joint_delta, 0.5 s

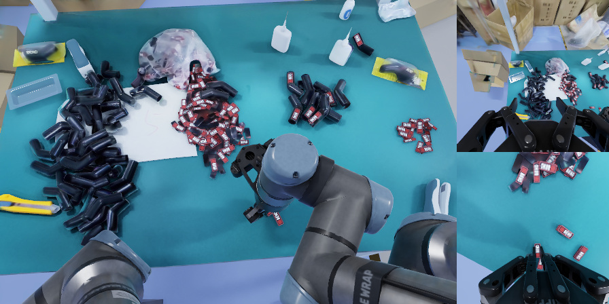R joints -28 -82 -148 -40 90 25, 253 -105 13, 0 -1 -100, 61 -80 0, 13. L joints -44 -54 -110 -86 69 41, 379 362 412, 47 -2 -88, 2 -100 3, 88. Camera 78 -6 752, 39 -1 -92, -1 -100 1

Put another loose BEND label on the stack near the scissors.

R378551530419502585499 L500500500500500500501
